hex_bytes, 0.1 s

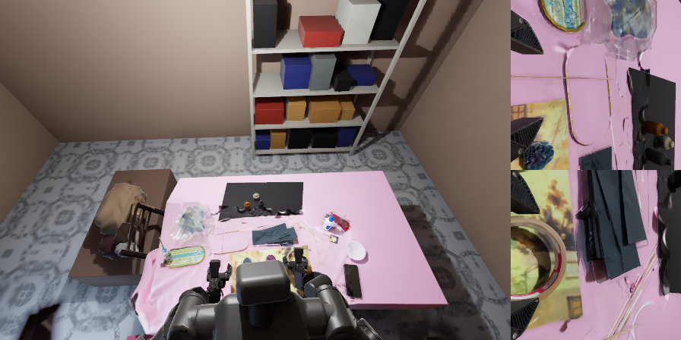R 211 1359 415, 0 76 65, 100 0 -1, 93. L -204 1258 340, -2 71 70, 100 0 3, 76. Camera 1385, -1 78 62, 100 2 0

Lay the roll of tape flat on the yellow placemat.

7E780482B8008008003D680080080080080080049D
